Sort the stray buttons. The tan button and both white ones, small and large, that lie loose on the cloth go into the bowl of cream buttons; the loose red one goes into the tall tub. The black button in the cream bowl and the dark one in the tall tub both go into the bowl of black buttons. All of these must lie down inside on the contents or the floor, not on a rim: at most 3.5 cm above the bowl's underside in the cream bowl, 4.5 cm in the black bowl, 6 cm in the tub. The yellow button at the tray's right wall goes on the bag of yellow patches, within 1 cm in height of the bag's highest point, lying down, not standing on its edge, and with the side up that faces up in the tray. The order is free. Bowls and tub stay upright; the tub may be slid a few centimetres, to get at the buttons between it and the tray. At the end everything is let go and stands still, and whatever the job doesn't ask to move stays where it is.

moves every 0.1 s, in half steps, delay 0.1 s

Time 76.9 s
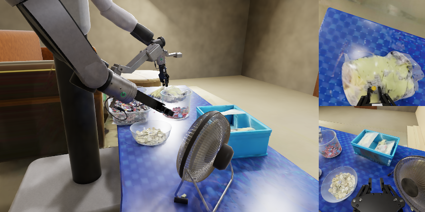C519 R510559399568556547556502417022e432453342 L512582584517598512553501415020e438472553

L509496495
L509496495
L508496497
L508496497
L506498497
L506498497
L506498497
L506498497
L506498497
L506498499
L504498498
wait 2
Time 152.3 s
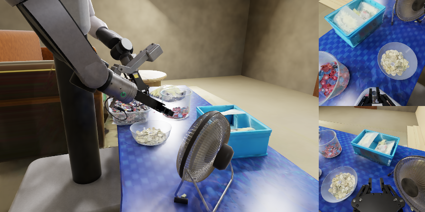C519 R510559399568556547556502417022e432453342 L490575470542585468438501421010e412487546

L522500392500524500500
L524510396500524500500
L530540416500522498500
L532566433500522498500e556504419
L530570461504518500500e545500424
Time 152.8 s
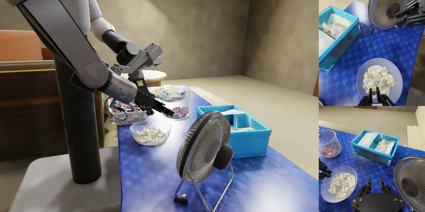C519 R510559399568556547556502417022e432453342 L495580444534584458423500436010e426490529

L525558470502512502500
L517542486
L508528497
L502514500500500498514
L502502498500500498509
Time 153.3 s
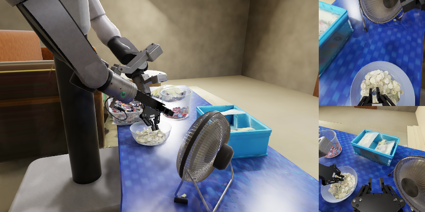C519 R510559399568556547556502417022e432453342 L499592439531585457418500442012e433490516

L500500500500500500505
hold
hold
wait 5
L495488506502498502500
L491476513504494502500
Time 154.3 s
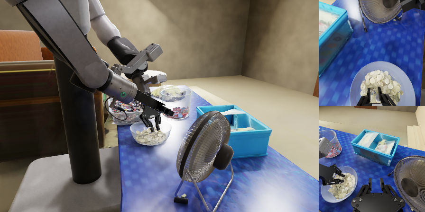C519 R510559399568556547556502417022e432453342 L499592439530585457418500442020e433490517

L487450527504486502500
L476434538505482507500
L482440561505474509500
L489454579505468509500
L493472598507464509500
